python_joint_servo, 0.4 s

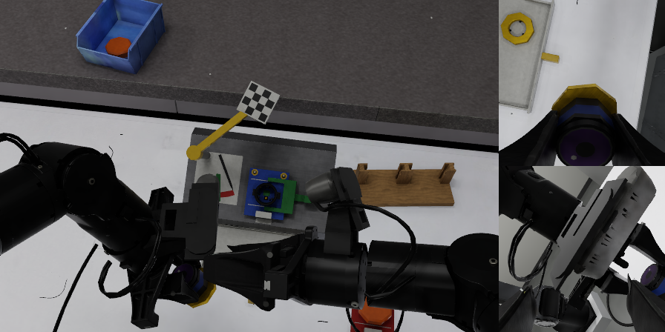R joints 23 83 -55 84 59 -52, 236 10 286, 6 96 -28, 58 -26 -77, 62. L joints -29 92 -68 -26 60 59, 260 69 166, 3 -42 -91, -99 -16 4, 34. Camera 18 -46 758, 57 10 -81, 18 -98 0
right.servo_j([0.401, 1.446, -0.957, 1.469, 1.036, -0.900])
right.gripper.move(0.062)
left.servo_j([-0.513, 1.607, -1.191, -0.457, 1.048, 1.025])
left.gripper.move(0.034)

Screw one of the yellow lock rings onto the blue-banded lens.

right.servo_j([0.374, 1.489, -1.024, 1.147, 0.981, -1.065])
right.gripper.move(0.063)
left.servo_j([-0.669, 1.755, -1.391, 0.043, 0.971, 0.666])
left.gripper.move(0.000)
